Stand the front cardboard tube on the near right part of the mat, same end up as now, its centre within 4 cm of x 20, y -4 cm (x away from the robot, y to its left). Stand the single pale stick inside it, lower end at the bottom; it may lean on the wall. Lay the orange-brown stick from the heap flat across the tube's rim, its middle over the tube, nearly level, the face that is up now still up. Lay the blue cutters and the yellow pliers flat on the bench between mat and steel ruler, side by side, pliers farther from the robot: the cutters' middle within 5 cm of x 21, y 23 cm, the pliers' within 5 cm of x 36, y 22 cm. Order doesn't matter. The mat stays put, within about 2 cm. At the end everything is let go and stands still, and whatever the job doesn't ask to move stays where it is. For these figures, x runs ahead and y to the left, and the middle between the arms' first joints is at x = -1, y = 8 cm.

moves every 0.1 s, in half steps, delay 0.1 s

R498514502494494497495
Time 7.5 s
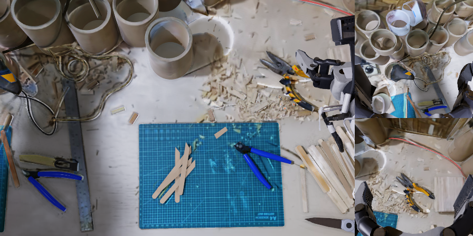C580 R565680317487557581599498517121e586677195 L419648309520558579597498477120e397656195

R494526503491488495500
R489554509479478487486
R482578512470468482488
R484590516467462478480
R484592518467460478486
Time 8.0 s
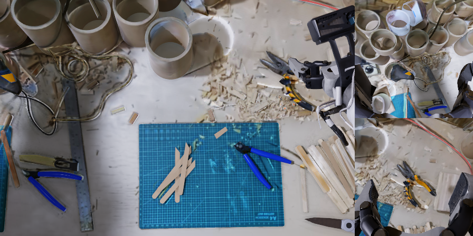C580 R561693318479571567593493536104e590676203 L419648309520558579597498477120e397656195

R484592518467462478479
R482592518465462477486
R482592516465460477480e509464600
R482590518465460477486e499460603
R492582517469466478482
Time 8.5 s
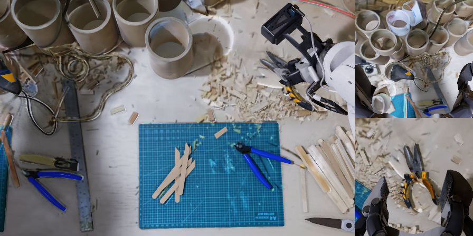C580 R556718321477592533572494569074e592670224 L419648309520558579597498477120e397656195

R486570516472470482489
R487548510481478490491
R491530509489488493500
R497512506495494495500e501482524
R496502501e508488513
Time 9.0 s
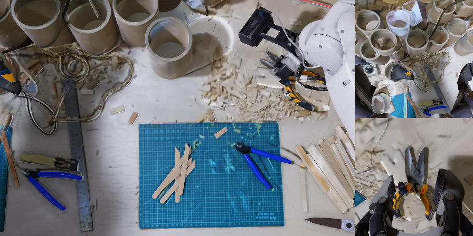C580 R553732323483598511556500583057e586664240 L419648309520558579597498477120e397656195

R506498503
R504500501
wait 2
R502506500
R500512500
R502514500
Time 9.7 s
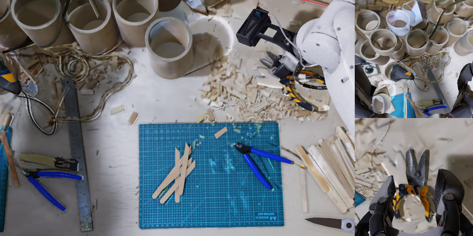C580 R553732323484598511556500583057e587662241 L419648309520558579597498477120e397656195

R498514500
R496514501e509490507
R494512499500496502500e511490507
R504512501
R504512501
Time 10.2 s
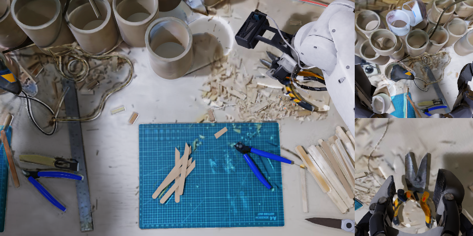C580 R553736323483598511555500584057e588661242 L419648309520558579597498477120e397656195

R500512500
R496510499
R494508499
R496506499
R496504499
